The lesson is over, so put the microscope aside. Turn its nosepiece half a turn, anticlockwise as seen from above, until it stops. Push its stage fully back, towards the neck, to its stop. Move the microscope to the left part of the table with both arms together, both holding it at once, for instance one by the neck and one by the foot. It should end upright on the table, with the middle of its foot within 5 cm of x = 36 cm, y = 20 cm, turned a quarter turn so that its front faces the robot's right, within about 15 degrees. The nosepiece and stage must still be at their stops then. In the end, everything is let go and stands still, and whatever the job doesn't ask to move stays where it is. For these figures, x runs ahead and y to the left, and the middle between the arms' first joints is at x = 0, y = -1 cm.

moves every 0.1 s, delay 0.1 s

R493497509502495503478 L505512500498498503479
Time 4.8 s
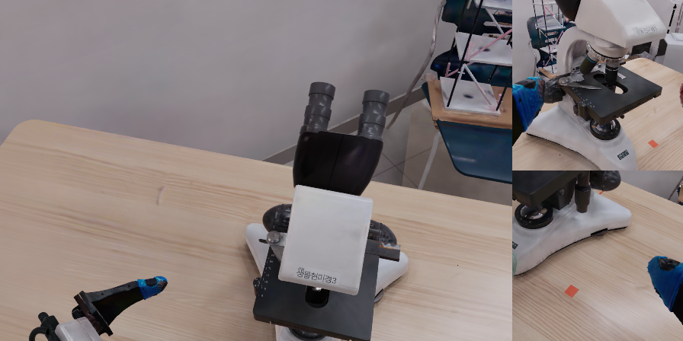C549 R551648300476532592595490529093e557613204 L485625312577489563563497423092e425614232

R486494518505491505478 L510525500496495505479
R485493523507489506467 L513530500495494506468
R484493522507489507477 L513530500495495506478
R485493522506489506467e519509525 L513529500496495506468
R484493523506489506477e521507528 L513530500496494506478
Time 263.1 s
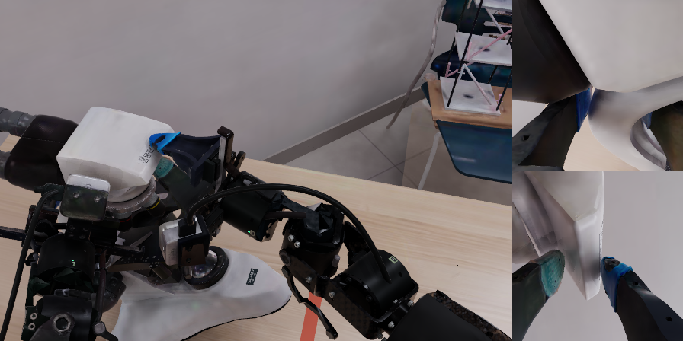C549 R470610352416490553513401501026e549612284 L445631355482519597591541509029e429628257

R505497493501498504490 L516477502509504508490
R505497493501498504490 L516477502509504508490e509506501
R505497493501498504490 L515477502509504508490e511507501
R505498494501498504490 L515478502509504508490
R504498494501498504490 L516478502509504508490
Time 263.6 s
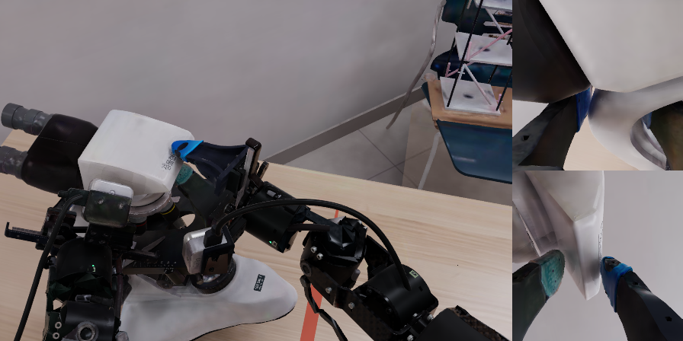C549 R475611351416485552518402500026e552614281 L449630354481516597588547509029e432630257

R505498494501498504490 L516479502509504508490
R504498494501498504490 L516479502509504508490
R500497495501498503490 L512479503508504506490
R499496496501498502490 L512480503508504506490
R500496495501498502490 L512480503508504506490e509505501
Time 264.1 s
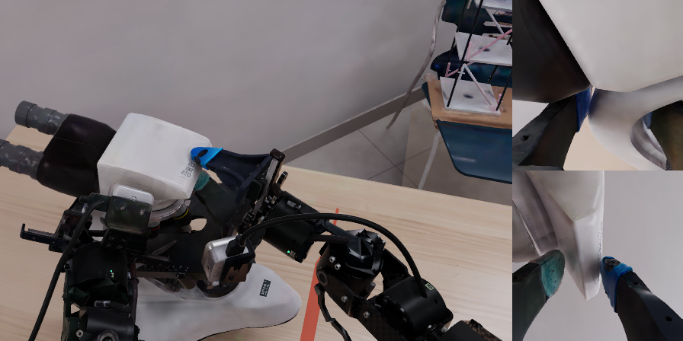C549 R480612350417481552522402499026e554616279 L452630354481514597585551510029e434631258

R499496495501498502490 L512480503508504506490e509505500
R498496496500498503490 L511480503508504506490
R498496496501497503490 L511480503508504506490
R499496496501497503490 L512480503508504506490
R498496496 L511480503508504506490
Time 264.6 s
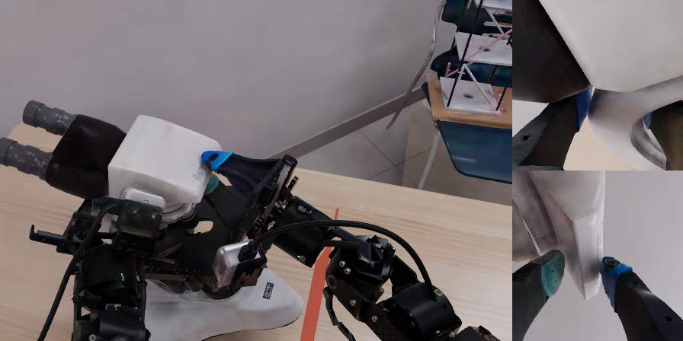C549 R483613349417479552524403499026e555616278 L455630353480512597583554510029e437632257

R496495497 L510481504508504505490
R495494497 L509481504507504505490
R495493497500498501490 L508481504507504504490
R494493497 L508481504507504504490
R493493497 L507481504507504504490
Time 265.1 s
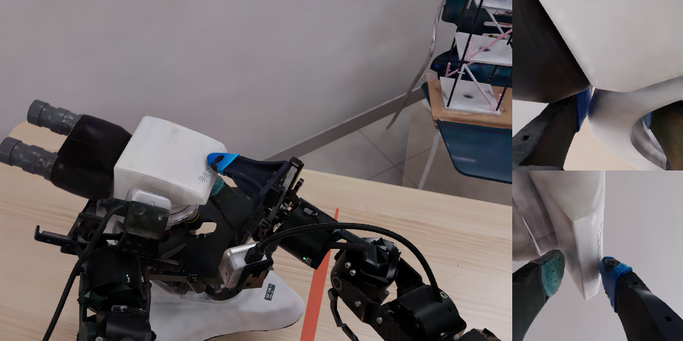C549 R484613349417479552524403499026e556616277 L456630353480512597583555510029e438632257

R493493497 L507481504507504504490e504502501
R493493497 L507481504507504504490e504502501
R493493497 L507481504508504504490
R492493497 L507481504508504504490
R492493497 L507481504507504504490
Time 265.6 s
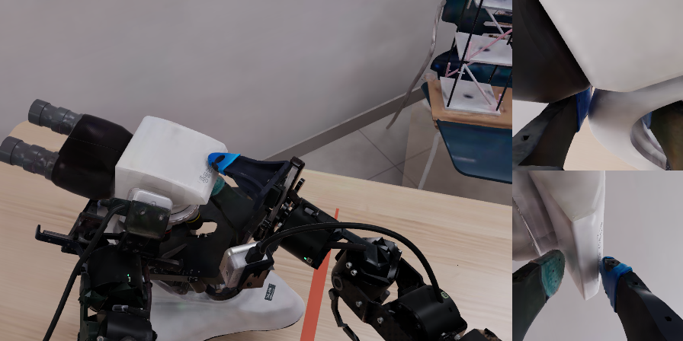C549 R484613349417479552524403499025e556616277 L456630353480512597583555511029e438633257

R492493497 L506481504507504504490
R492493497 L506481504508504504490
R492493497 L507481504507504504490
R492493497 L507481504507504504490
R492493497 L507481504507504504490
R492493497 L507481504507504504490
R492493497 L507481504508504504490
R490493496499497501490 L506476504509504504490
R488494496498496502490 L506470504511504503490
R488492496499495502490 L508467505512505504490
R489491498499496502490 L510464507513506504490
R490490500498496503490 L511463509512506504490
R491489502497496503490 L511462510511505504490
R491489503497496503490 L511462511511505504490
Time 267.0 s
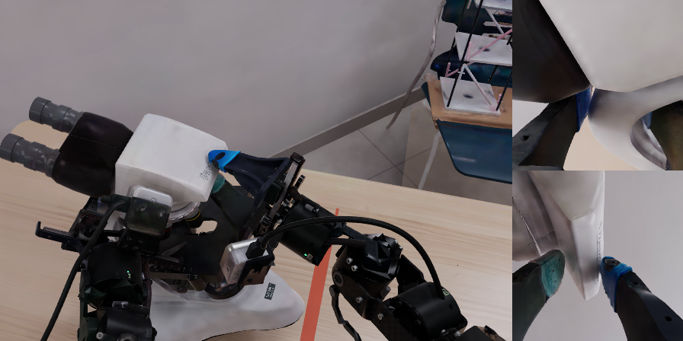C549 R484613351417480552524403502025e556616278 L456629354480513597582556509029e439633258

R490488502498496503490 L511462511511505504490
R490489501499496503490 L510462509511505504490
R489489499499496503490 L510462508512505503490
R487489496500497502490 L509463506513506503490
R486489495500498502490 L508463506513507503490
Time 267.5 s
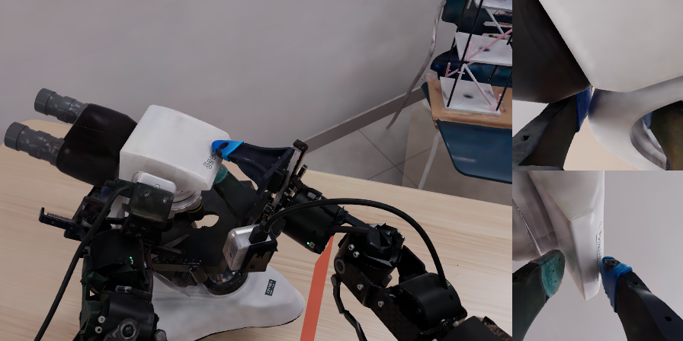C549 R485612353418481553525403504025e555615279 L456628356481516597582557507029e439633261

R484490493501499502490 L507464506513508503490
R484490492502499502490 L507464505514509503490
R482490490502500502490 L506464505514510503490
R482491490502501502490 L506463505514511504490
R482491490502500502490 L507463505514511504490
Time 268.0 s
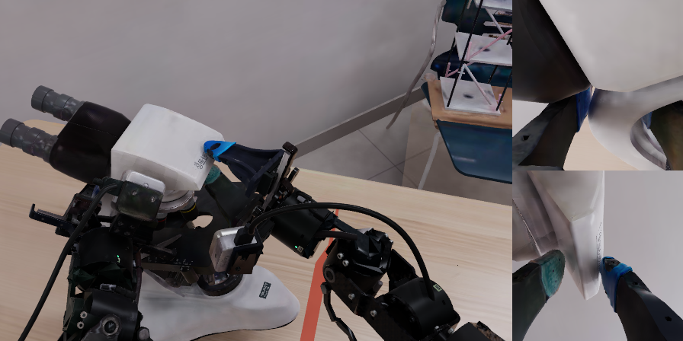C549 R482612352421482559524403503025e555616278 L454628357486517598583555502029e435631260

R482491490503500501490 L507463505514511504490
R482491491503501501490 L507463505514511504490
R482491491503501501490 L507463505514511504490
R481491490503501501490 L508463505514511504490
R481491490503501501490 L508463505514511504490
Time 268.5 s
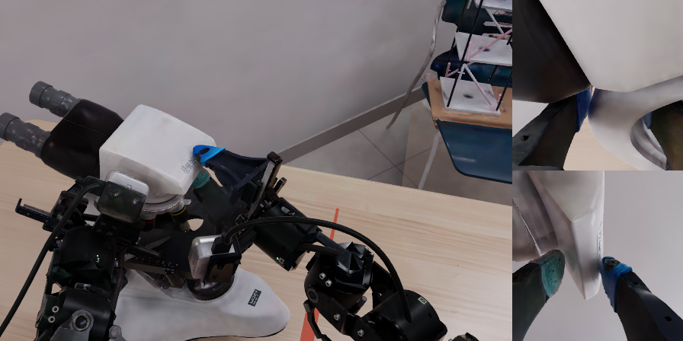C549 R479612351426482564524403501025e554618277 L452629358494517598584555496029e431629259

R480491491504500501490 L508462505514511504490
R480491491504500500490 L508463505514511504490
R481491491504501500490 L509462505514511505490
R481491490504500500490 L509462505514511505490
R482491491503499500490 L510462504514510505490
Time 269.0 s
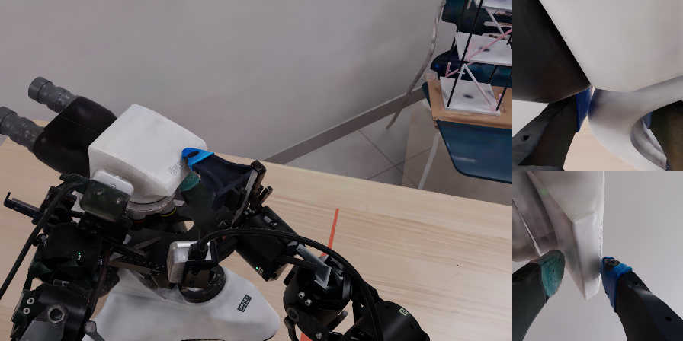C549 R477612350431481570524403498025e552619276 L450629359501517599583554490029e428627258

R482491491504498500490 L511462503514510504490
R483491491504497499490 L511463502515509504490
R483492490504497499490 L511463501515508504490
R484493488505497499490 L512464499516508504490
R483494487505496499490 L511465498516508504490
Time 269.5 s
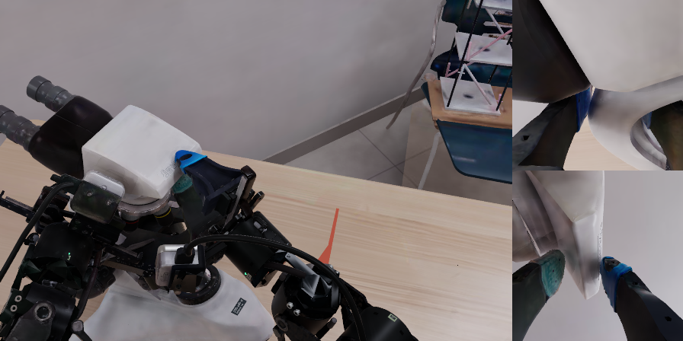C549 R475612349433481572524403497025e551620276 L449629359504516599584553488029e427626257

R483494486506496499490 L511466497516507504490
R483494486506496499490 L511466497516507504490
R484495488505496499490 L510468498515506504490
R485495490504496498490e492505497 L509470500514506505490
R486496491503496498490e492505497 L508471500513505505490
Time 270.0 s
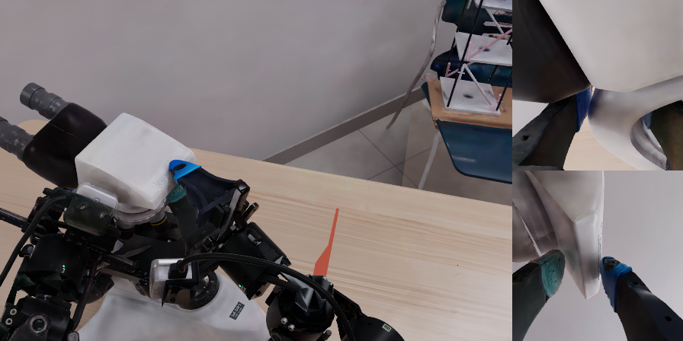C549 R474613347432479571523403493025e551621275 L448630357504513599585552490029e427626255

R486496492502496498490 L507473501511505505490
R487497493502496498490 L506475502510504506490
R487497493502496498490 L504477502509503506490
R487497493502496498490 L504476502509503506490
R487497493502497498490 L505476502509504506490
R487497493502497498490 L505476502509504506490
R487497493502496499490 L505476502509504506490
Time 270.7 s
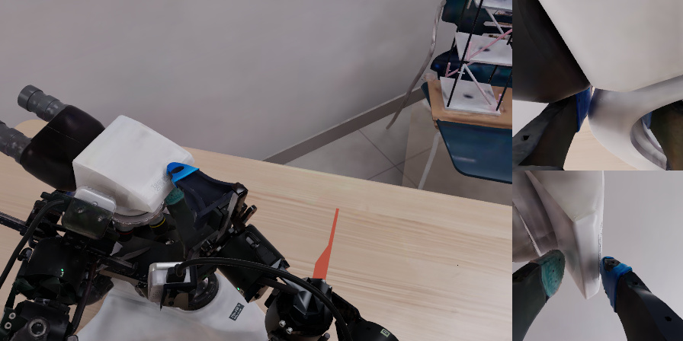C549 R474613346432479570523403493025e550622274 L448630356503512599585552491029e427626254

R488497494501496499490 L505476502509504506490
R488497494502496498490 L505476502509504506490
R487497493502496498490 L505476502509504506490
R488497493502497498490 L505476502509504506490
R488496494502497498490 L505476502509504506490
R488497494502496498490 L505476502509504506490
R488496494502496498490 L505476503509503506490
R488496494502497498490 L506476503509504506490
R488497494502497498490 L506476503509504506490
R500500500500500500490 L500500500500500500490
hold
L500497501
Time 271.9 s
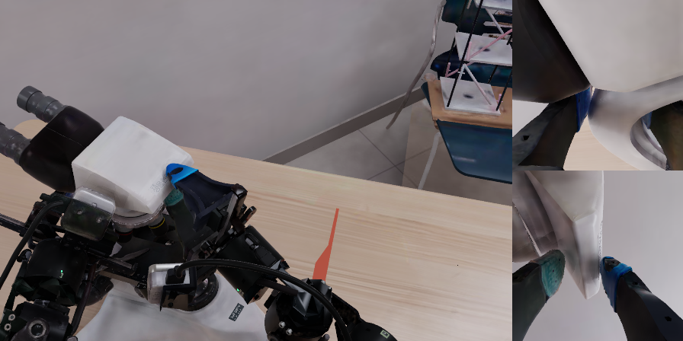C549 R473613346432479570523403493025e550622273 L448630356503512599585552491029e428626253

R498499499 L500497501
R498499499 L500497501
R491498495502497498490 L496496502501499501490
R483496491502495497490 L493495502502498501490
R484495491503496497490 L491494501502497501490
R485494490504496497490 L490492500503497502490
R485493488504496498490 L490492498504497501490
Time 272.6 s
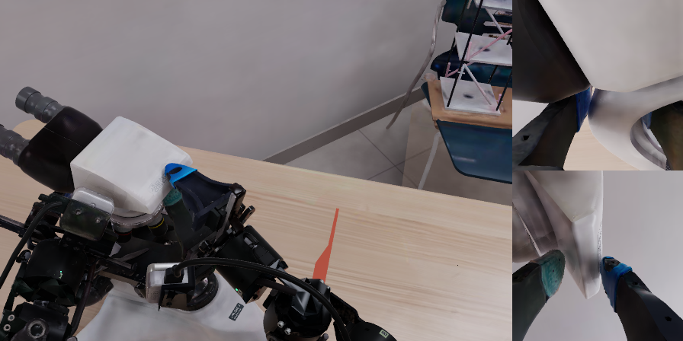C549 R473613346432480571522403493025e550622273 L447630356503512599585552491029e428626253

R484492486505496497490 L490490496505497501490
R483492484506495497490 L489489495505497501490
R483491482507495497490 L489489494505497501490
R484492483506495497490 L490490495505498501490
R484492485506495498490 L490490496504497501490
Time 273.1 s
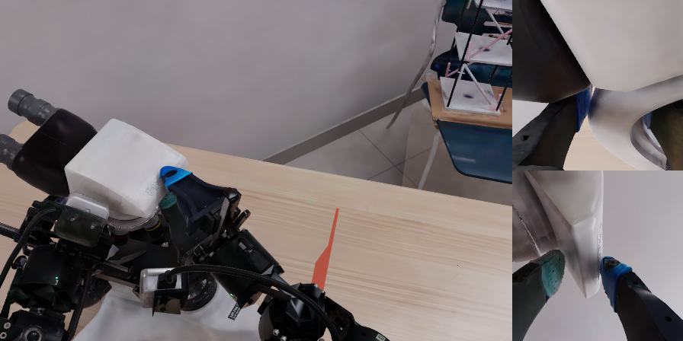C549 R472612344433479571521403491025e550622273 L446629354503509600586551493029e428626251

R485493488505494498490 L490491498504496501490
R485494490504493498490 L490491499504496501490
R484494492504492498490 L489491500504495502490
R484494493504491499490e493501503 L488491500503494502490
R484494494504491499490e492500504 L488491501503493502490
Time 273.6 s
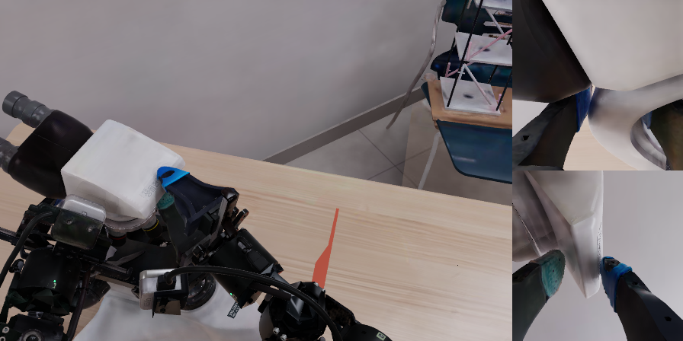C549 R471612344430479568521403492025e550622274 L445629354500508600586550496029e429627250

R484494495504491499490 L488491501503493502490
R484494495503490499490 L488491501503493502490
R483494494503490499490 L488491500504493502490
R483494494504491499490 L488491500504493502490
R483494494504491499490 L488490501504493502490
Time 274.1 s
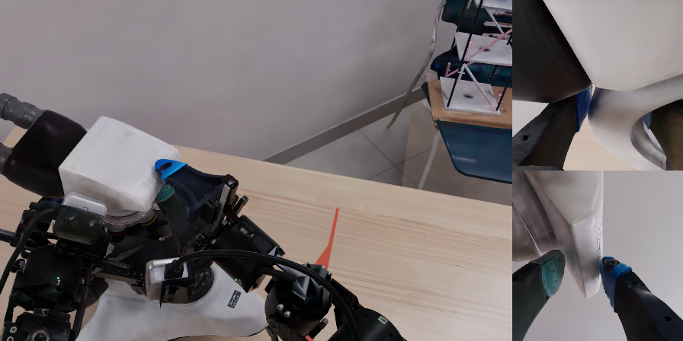C549 R470612347425480563521402493025e548621276 L444629354493509599586550501029e430628251

R483494494503491500490 L488490501504493502490
R483494493503490500490 L488490500504493502490
R483494493503490500490 L488490500504493502490
R482494493503491500490 L488490500504493502490
R483494492503491500490 L488490500504494502490
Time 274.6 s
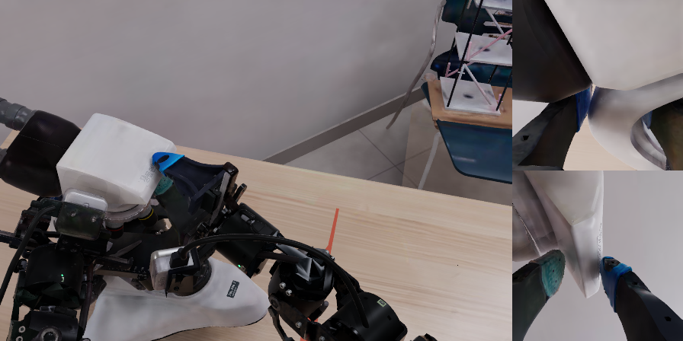C549 R469612349422480559522403495025e547619278 L442629355487509599586550507029e432629252

R483494491503492500490 L489490500504495502490
R484494491502493500490 L490490500503496502490
R485495491502493500490 L491491501503496502490
R486496493501493501490 L492492503502496503490
R487496494500493501490 L493493504501497503490
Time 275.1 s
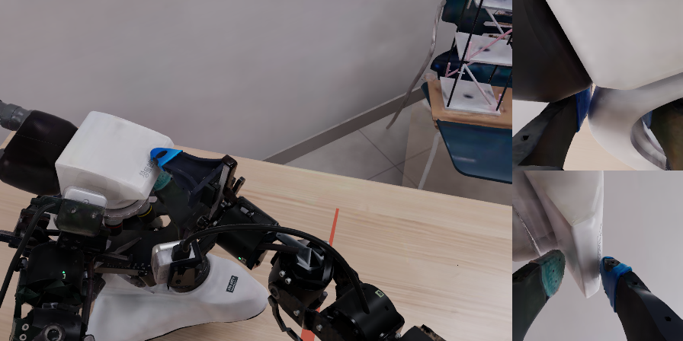C549 R469612351420480557522403497025e545618280 L442630355485510598586550508029e432629253

R486496494500494501490 L493493505501497503490
R486496494500494501490 L492494505501497503490
R485497493500493500490e496494507 L493494504501497502490
R486498493500494500490e497494506 L495496504500499502490
R487499493500495500490 L498496504
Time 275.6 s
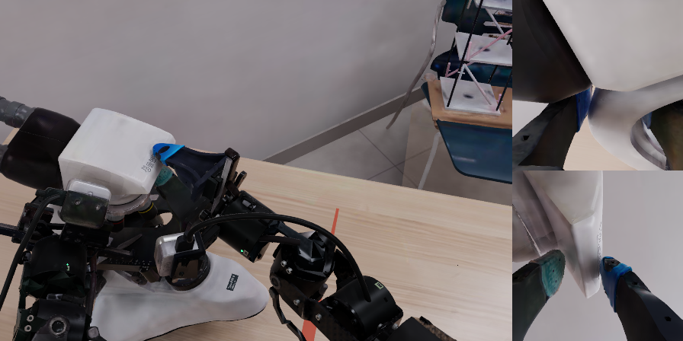C549 R468613352420480556523403499025e545617281 L441630357483512598586550508029e433630255

R488500492500495500490 L500497504501501503490
R488500492500495500490 L500497504501501503490
R488500492500495499490 L500496504501501503490
R488500492500495499490 L500496504501501503490
R488500492500496499490 L500495504501501503490
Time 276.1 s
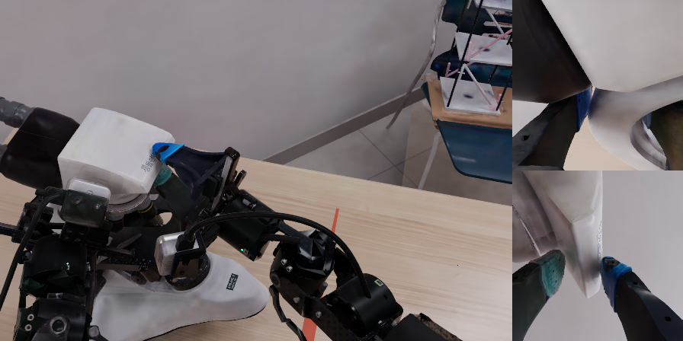C549 R469613353419480556523403499025e545617281 L441630357483512598586551508029e433630255

R488500492500496499490 L500496503501501503490
R488500492500495499490 L500496503501501503490
R488500492500495499490 L500496503501501503490
R488500492500496499490 L500496504501501503490
R488500492500496499490 L500496504501501503490
R488500492500496499490 L500496503501501503490
R488500492500496499490 L500496503501501503490
R488500492500496499490 L500496503501501503490
R488500492500496499490 L500495504501501503490
R487499491500495499490 L499494503502501502490
R486498491499495499490 L499493502502500502490
R488498490500495500490 L501491501503500503490
R491498489500495501490 L502490501504500504490
R495498488501495503490 L506489501505500506490
R497498488502494504490 L507487501505500506490
R499498487502494504490 L509485500506500506490
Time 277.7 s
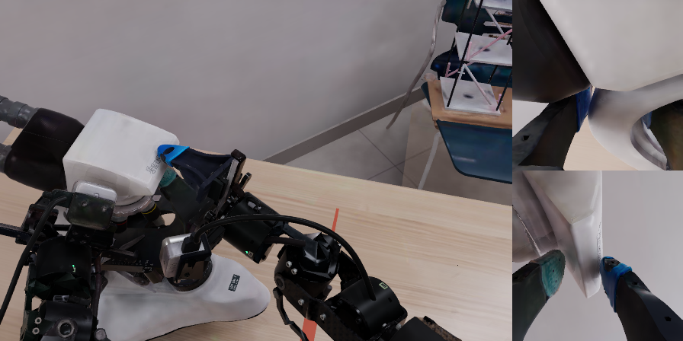C549 R471613352420478556526403499025e546617280 L443630356482511598584553510029e433630255

R500498487502495505490 L510484500507501507490
R501498487502495506490 L511485500507501507490
R502498487503495506490 L512485500507501507490
R502498487503494506490 L512485500507501507490
R502499487502494506490 L512486500506501507490
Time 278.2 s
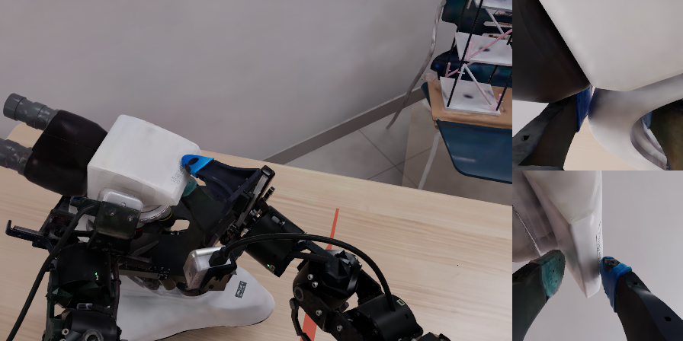C549 R478616350422471555533406497025e548620277 L449630355481507598580560511029e435631255

R501500488502494506490 L512486500506501507490
R501500488502494506490 L512487500507501507490
R501500488502494506490 L512487500507501507490
R500501488502494506490 L512487500506501507490
R499501489501494505490 L511487500506501507490
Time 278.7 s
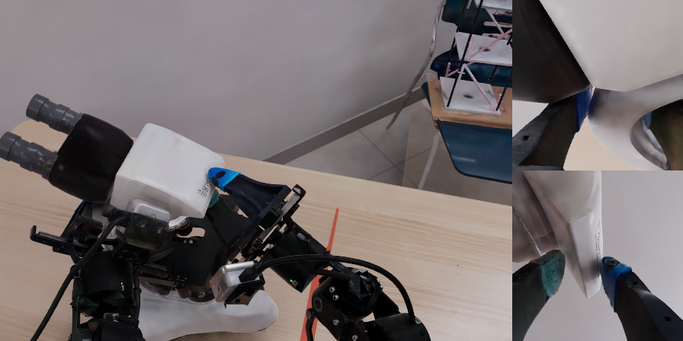C549 R484619348424464554541409496025e549621275 L454630353481504598574566512029e438632255

R498501489501494505490 L510488501506501506490
R497500489501494505490 L509488501506501506490
R496500490501494505490 L509488501506501505490e510504500
R494499490501494504490 L507488502506500505490e510504499
R493499491500493504490 L506488502506501505490
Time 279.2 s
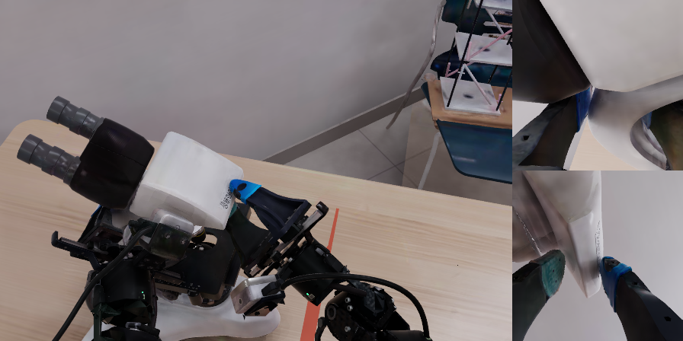C549 R490621347427459554546412495025e549623273 L459631352481501598570570513029e441633255

R491498491500493503490 L505487502506501504490
R490497491500493503490 L504487502506501504490
R490497492500493503490e491504498 L504487503505500504490
R490497492500493503490e490504499 L504487503505500504490
R489497492500493503490 L503487503505501503490
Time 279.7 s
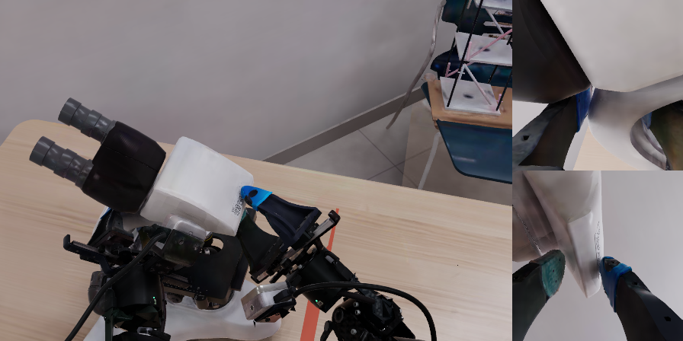C549 R492623347428456554549413495025e547624272 L461632352481500598568572513029e443634254

R488497492500493503490 L503487503506501503490e507502499
R489497492500493503490 L503487503506501503490e508502499
R489497492500493503490 L504487503506501504490
R489498493499493502490 L503490503504501503490
R489500493498494501490 L501492503503501503490
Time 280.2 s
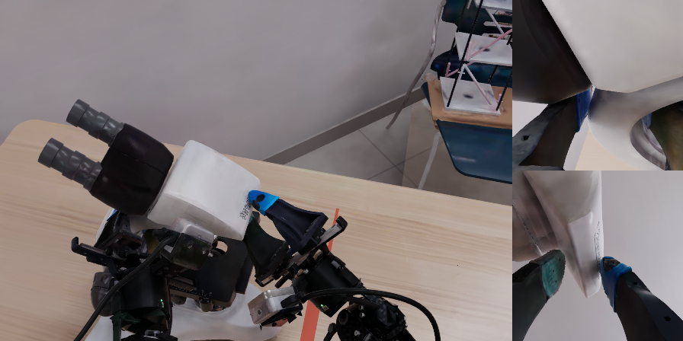C549 R494624346429455553550414494025e547625272 L462632351481499598566574514029e445635253

R489502493498494501490 L501493503503501503490
R489502493498494501490 L501494503503501502490
R489503494498494500490 L500496502501501502490
R489505495497495499490 L500499502
R489505495497495499490 L500500502500501502490
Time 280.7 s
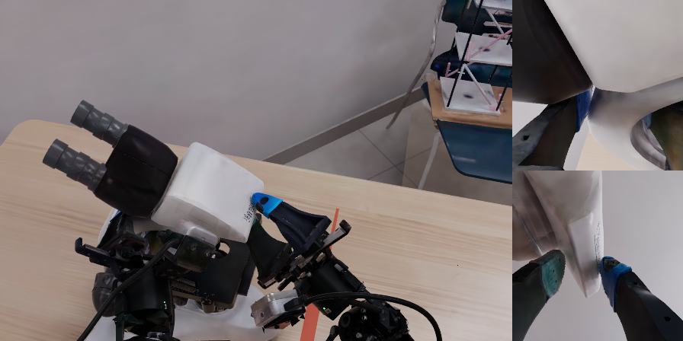C549 R495625346429454554551414494025e547625271 L463632351482499598566574513029e445635253

R489504495497494499490 L499499502
R488504495496494499490 L498499503
R488504495496494499490 L498499503
R488503495496494499490e495502499 L498498503
R488504495496494500490e494502499 L498498503
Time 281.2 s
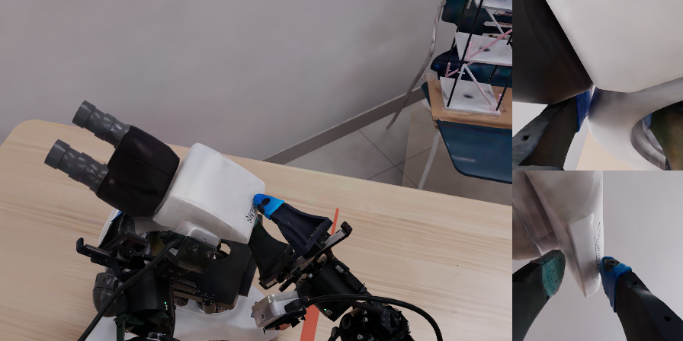C549 R495625346429455554549413493025e547625271 L464632351482499598566574513029e445635253

R488504495496494501490 L498499503
R487504495496494501490 L498498503
R487504495496494501490 L498498503
R487503495496494501490 L498498503
R487504495496494500490 L498499503
R487504495496494500490 L498499503
R487504495496494500490 L498498503
R487504495496494500490 L498498503
R491506496496495500490e498500500 L498499503
R497509498497498499490e499501499 L498498503
R500511498497500498490e500501498 L498498503
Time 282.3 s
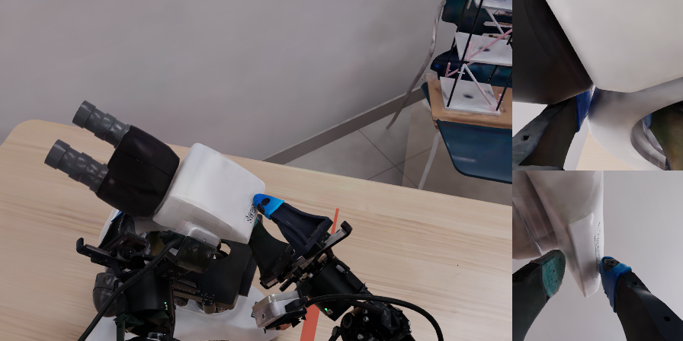C549 R495625346429455554550414492025e546625270 L464632351482499598566574513029e445635253

R499511498496499498490e501501497 L498499503
R498511498495498499490 L498498503
R498511498495497499490 L498498503
R499511498495497499490 L498499503
R499511498495498499490 L498498503
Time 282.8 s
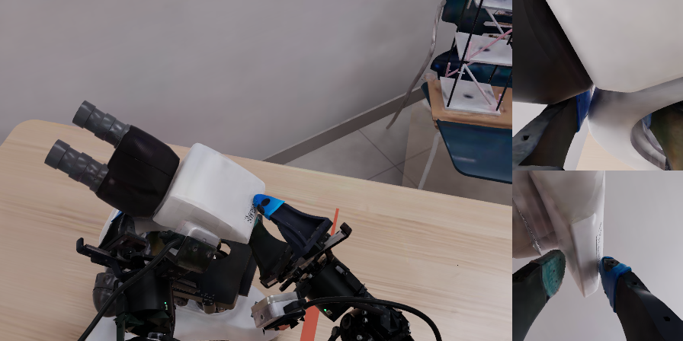C549 R495625346429454554549413491025e546626270 L464632351482499598566574513029e445635253

R499511498495498499490 L498498503
R499511498495498499490 L498499503
R499511498495498499490 L498498503
R498511498495497499490 L498498503
R498511498495497499490 L498499503
R499511498495498499490 L498498503
R499511498494498499490 L498498503
R499511498495498499490 L498499503
